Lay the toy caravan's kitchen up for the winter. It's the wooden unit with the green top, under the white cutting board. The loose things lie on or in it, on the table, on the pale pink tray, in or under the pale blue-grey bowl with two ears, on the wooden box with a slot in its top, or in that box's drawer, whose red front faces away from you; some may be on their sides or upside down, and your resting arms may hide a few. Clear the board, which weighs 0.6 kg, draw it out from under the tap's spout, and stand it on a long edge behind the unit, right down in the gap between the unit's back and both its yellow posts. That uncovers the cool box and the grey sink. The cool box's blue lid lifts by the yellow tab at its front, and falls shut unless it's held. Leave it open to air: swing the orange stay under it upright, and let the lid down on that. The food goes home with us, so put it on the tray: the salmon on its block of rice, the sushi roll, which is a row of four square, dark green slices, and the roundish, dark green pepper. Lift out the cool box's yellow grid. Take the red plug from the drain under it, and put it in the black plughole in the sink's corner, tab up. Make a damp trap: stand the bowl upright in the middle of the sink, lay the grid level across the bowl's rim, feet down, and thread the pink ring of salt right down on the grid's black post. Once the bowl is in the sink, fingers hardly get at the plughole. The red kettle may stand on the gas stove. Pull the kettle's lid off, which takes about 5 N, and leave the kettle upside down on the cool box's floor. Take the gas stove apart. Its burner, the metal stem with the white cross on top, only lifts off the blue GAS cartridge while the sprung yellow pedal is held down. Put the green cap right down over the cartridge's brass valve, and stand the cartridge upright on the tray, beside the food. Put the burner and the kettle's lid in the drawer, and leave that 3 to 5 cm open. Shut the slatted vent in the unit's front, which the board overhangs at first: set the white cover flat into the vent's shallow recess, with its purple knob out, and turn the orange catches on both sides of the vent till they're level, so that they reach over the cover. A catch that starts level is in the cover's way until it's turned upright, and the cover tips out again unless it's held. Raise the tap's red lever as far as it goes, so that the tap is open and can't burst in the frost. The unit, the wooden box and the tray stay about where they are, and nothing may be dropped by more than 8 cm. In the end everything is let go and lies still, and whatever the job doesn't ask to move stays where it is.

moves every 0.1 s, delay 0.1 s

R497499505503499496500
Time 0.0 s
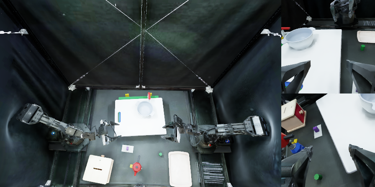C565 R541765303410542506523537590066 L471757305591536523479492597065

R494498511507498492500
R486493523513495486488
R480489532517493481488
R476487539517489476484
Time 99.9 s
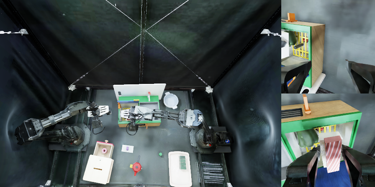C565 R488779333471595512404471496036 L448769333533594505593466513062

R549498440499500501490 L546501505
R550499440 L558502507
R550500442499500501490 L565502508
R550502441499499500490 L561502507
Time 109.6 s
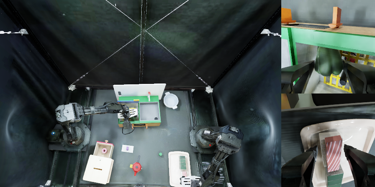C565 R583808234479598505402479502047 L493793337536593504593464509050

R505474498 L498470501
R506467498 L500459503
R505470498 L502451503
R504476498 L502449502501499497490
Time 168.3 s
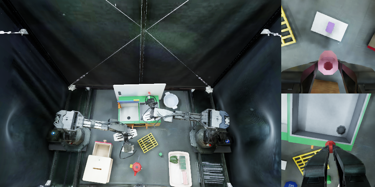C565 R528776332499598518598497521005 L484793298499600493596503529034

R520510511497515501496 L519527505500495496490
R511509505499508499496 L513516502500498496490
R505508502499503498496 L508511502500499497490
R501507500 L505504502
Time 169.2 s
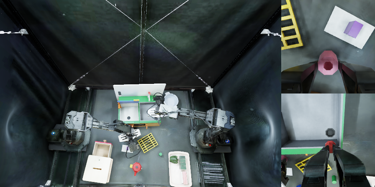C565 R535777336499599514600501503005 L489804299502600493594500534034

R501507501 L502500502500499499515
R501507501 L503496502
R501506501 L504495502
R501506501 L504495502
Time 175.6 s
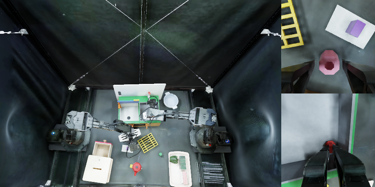C565 R535794337526595517596473502005 L490804300503600493594500535050

R495505490
R493506491
R492506492
R490506492
R491506493
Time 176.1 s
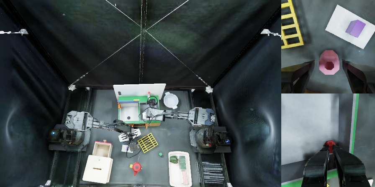C565 R535794337528595516596472501005 L490804300503600493594500535050

R493506492
R495507493498498503496
R496507494498498506496
R498508494498498508496
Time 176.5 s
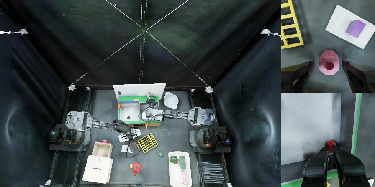C565 R534794338526595517596473501005 L490804300503600493594500535050

R499509495498499509496
R499509495498499508496
R500509496498499507496
R500509495498499504496
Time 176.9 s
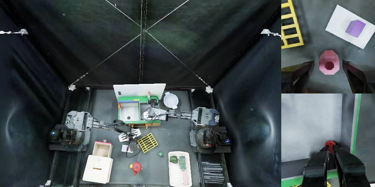C565 R534794338517597516598482502005 L490804300503600493594500535050

R500509496
R499509496
R499509495
R500509496
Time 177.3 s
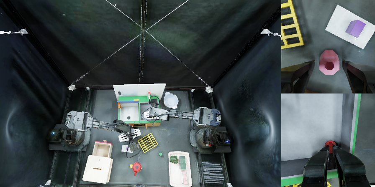C565 R534794338515598516599485503005 L490804300503600493594500535050

R500509496
R499508496
R499509495
R499509495
R500509496
R499508495
R499508496
R499509495
R499509495
R499508495
R499502495
R499495495
R499490496
R498485496
R498486498
R497489499
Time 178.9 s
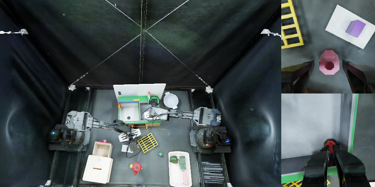C565 R535793337516598514599483502005 L490804300503600493594500535050

R497492499
R497493499
R497493499
R497493498
R497493498
R497493498
R497493499
R497493499
R497493498
R497493498
R497493499
R497493499
R500486500501499497496
R503478500501499493496
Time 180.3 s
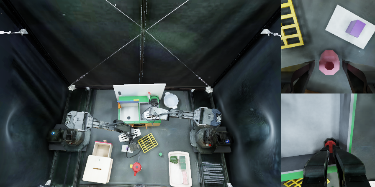C565 R535791337517598514598483502004 L490804300503600493594500535050

R502487500501499492496
R502500498500499492496
R500510498500499496496
R499513498
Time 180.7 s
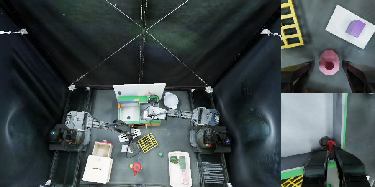C565 R536789337526595515596474502004 L490804300503600493594500535050

R498511498
R500510497
R501509498
R501509497
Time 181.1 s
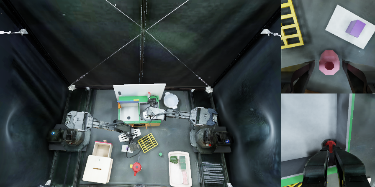C565 R535792338526595515596474503004 L490804300503600493594500535050

R502506497
R502504497
R502502497
R502502497
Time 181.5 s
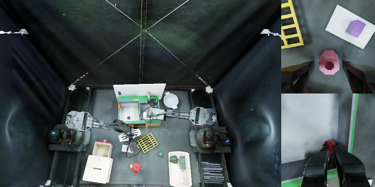C565 R535794337526595515596474503004 L490804300503600493594500535050

R502502497
R502501497
R502501497
R502501497
R502501497
R502501497
R501500498
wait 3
R501501497
R500502494
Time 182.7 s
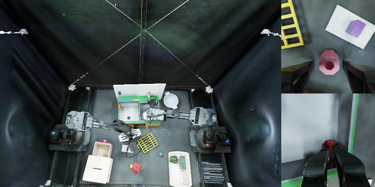C565 R536794337526595515596473503004 L490804300503600493594500535050

R499502493
R499503491
R499503490
R499503488
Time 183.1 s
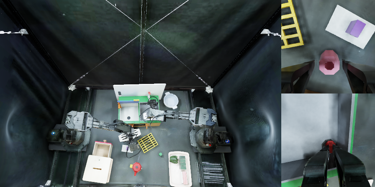C565 R536794337526595516596473501004 L490804300503600493594500535050

R499503489
R499503489
R495503490498497499496
R492504491498497499496
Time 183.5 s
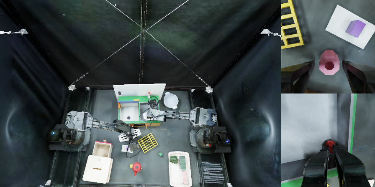C565 R536794337526595516596474500004 L490804300503600493594500535050

R490505492498498499496
R488505493
R488505493499497501496
R490505493499497502496
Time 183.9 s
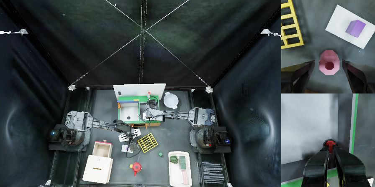C565 R535794337528595516596471500005 L490804300503600493594500535050

R492506493498497504496
R493506494498497506496
R495507495498497508496
R496507496498498510496
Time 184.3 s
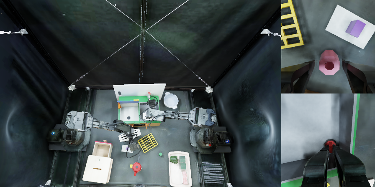C565 R535794336524596516597475501005 L490804300503600493594500535050

R496508497498499509496
R497508497498498507496
R497508497499498504496
R497507498499498503496
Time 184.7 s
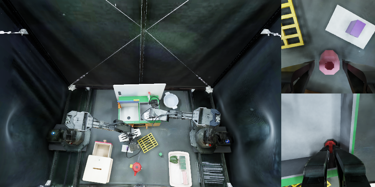C565 R535794336517597516599483501005 L490804300503600493594500535050

R497507498
R497507497
R497507498
R497507497
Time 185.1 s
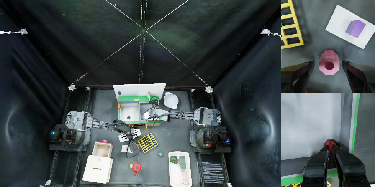C565 R535794336515598516599485501005 L490804300503600493594500535050

R496506497
R496506497
R496506497
R497506498
R497507497
R497507497
R497506497
R497507498
R497507497
R498504499
R500502500
R500502500499498500514
R500502500499499500510
R500502500499499500506
hold
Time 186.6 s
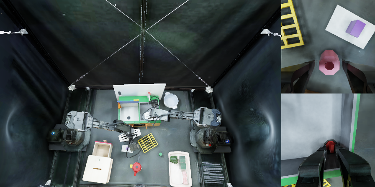C565 R535794336515598516599485502014 L490804300503600493594500535050

hold
hold
hold
hold
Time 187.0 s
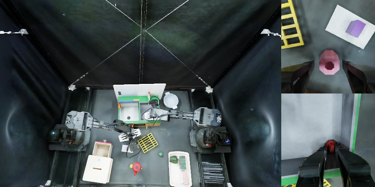C565 R535795336514598516599485503014 L490804300503600493594500535050

hold
hold
hold
R500494499 L499491501
R500488498 L499482502
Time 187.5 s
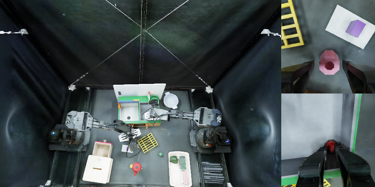C565 R535795336514598515599485503014 L490804300503600493594500535050

R498473497 L495465497502503499500
R495457497 L490453492504506499500
R503453507500489502500 L477449475509513500496
R513456516499478502500 L466450460513519500500
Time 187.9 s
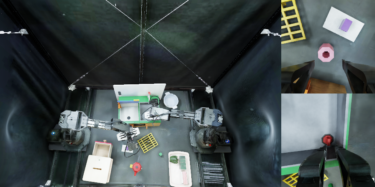C565 R536788335517598514598482506014 L487792299503600497595498532050

R524470528498470502500 L459453451516523501494
R533483535497467501500 L454456452517523502500
R538492538497465501507 L454458455517523502494
R538494537496465500507 L454458457518522502500
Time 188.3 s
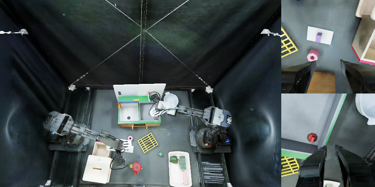C565 R546780344511598514584483552016 L471772279504599516600495503042

R536500535496465500506 L460462461516520501495
R535506534496465500500 L467464465514518500500
R530512529497468501500 L477473476510513500500
R526515525498472501500 L484481483508509500500
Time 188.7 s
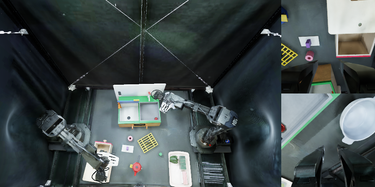C565 R557782354508599511555487583022 L458762266508595529598498481038

R518512518499480501500 L493490491505504500500
R512508513499486501500 L498496496503502500500
R506504508500494501500
R503501505 L501501499
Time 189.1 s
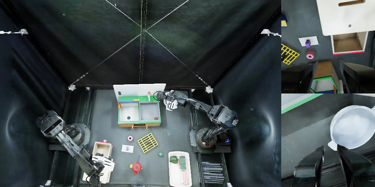C565 R563786359505599510531489594022 L455758263509594533597499476038

R502500502 L501502498
R502500502 L501502498
R501500502 L501502499
R501499503 L500502499
R501499502 L501502499
R501499502 L501502499
R501499502 L500502499
R501499502 L500502498
R501499502 L501502499
R501499502 L500502499
R501500502 L500502499
L501502499
L501503499
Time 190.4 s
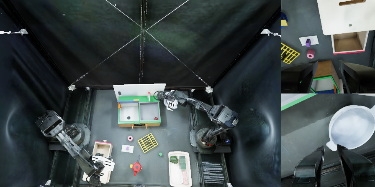C565 R564787360505599510531489595022 L455758264510594533597498476038

L501502498
L500502499
L501502498
L501502498
R499507501 L500502499
R499514503 L500502499
R500524504 L500503499
R501530504 L501502499
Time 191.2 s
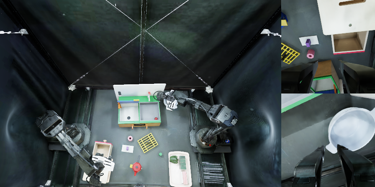C565 R563789360504599510531489594022 L455758264510594533597498476038

R501530503 L500502499
R501527502 L500502499
R502521501 L500502499
R502517501 L501502499
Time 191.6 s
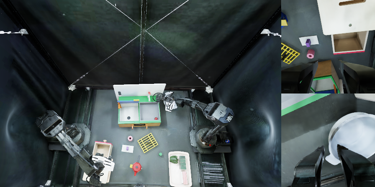C565 R563799362504599510530489595022 L455758264510594533597498476038

R502511500 L500503499
R501505500 L500502498
R501502499 L500502499
R501502499 L500502499
